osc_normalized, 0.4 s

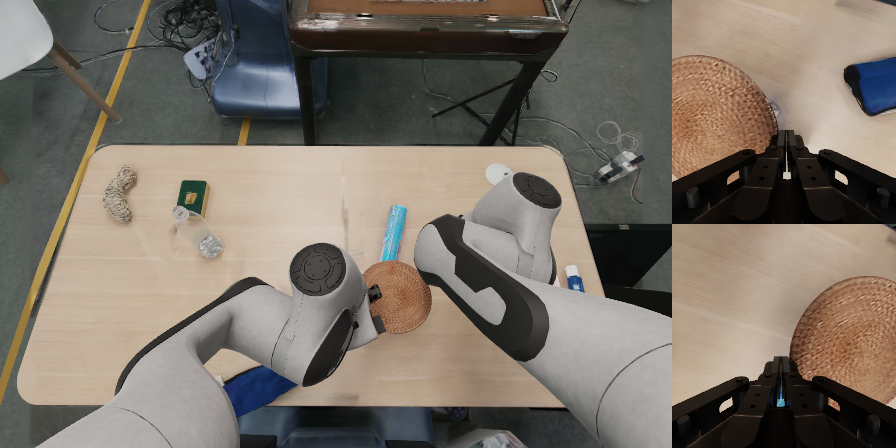R 448 -209 149, -11 19 -98, -35 91 21, 1. L 376 -43 150, 5 -18 -98, -37 91 -18, 1. Camera 236 -10 891, 40 1 -91, 4 -100 0

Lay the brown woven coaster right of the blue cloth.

[-0.184, -0.202, -0.088, -0.003, 0.003, -0.049, 0.99, -0.152, -0.189, -0.080, 0.000, -0.001, -0.052, 1.00]
